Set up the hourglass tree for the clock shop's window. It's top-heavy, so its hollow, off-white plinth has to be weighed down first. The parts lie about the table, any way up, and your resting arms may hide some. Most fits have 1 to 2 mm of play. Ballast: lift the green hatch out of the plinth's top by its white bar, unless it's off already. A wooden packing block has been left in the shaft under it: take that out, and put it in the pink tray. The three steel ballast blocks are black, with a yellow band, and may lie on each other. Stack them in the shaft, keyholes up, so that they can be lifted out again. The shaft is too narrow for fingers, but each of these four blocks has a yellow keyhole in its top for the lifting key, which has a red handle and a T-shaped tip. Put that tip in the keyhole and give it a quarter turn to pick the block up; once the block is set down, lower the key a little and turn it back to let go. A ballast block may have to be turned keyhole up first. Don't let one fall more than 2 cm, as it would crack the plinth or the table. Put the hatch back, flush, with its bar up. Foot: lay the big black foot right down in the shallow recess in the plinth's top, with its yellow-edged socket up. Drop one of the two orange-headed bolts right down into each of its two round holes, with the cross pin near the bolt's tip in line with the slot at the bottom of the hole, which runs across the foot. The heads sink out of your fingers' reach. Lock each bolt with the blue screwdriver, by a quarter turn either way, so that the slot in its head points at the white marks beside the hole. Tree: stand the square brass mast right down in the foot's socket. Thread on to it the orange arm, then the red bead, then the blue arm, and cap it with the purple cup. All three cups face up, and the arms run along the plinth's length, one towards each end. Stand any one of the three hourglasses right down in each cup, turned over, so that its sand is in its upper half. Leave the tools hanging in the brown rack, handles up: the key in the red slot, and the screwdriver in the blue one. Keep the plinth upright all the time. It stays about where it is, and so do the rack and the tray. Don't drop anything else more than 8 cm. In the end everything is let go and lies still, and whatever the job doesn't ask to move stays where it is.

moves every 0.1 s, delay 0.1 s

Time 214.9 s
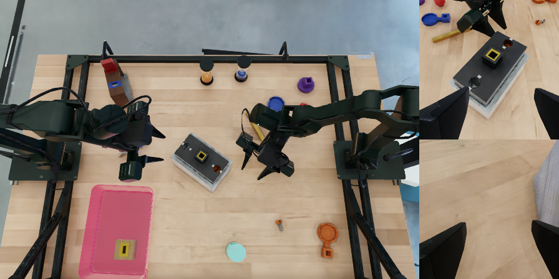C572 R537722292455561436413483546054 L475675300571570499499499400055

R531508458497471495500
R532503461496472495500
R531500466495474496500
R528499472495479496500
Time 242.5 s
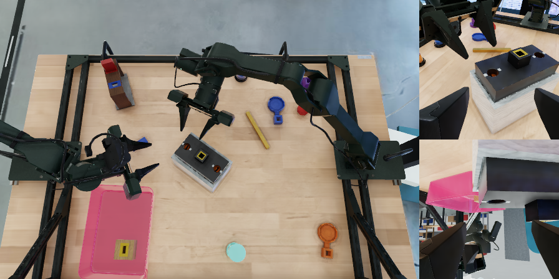C572 R490693316463551422591502458054 L468686298583542536540498409055

R501492501
R500492501
R500495501
hold
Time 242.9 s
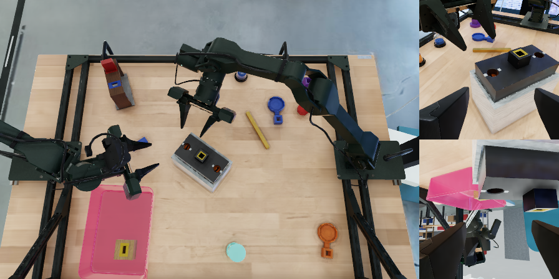C572 R490690316463551422591502458054 L468686298583542536540498409055

hold
hold
R501501499501500500500
R502499495505497502500
R504498489510494504500
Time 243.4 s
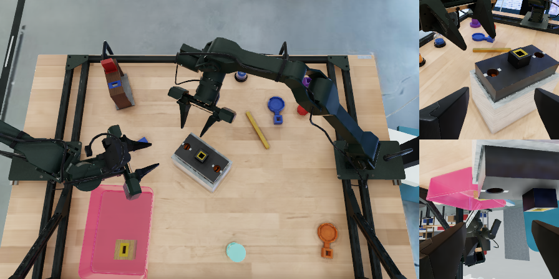C572 R490690316463551422591502458054 L468686298583542536540498409055

R506495483516490507500
R509495479520488508500
R511493476524485510500
R514490476527482512500
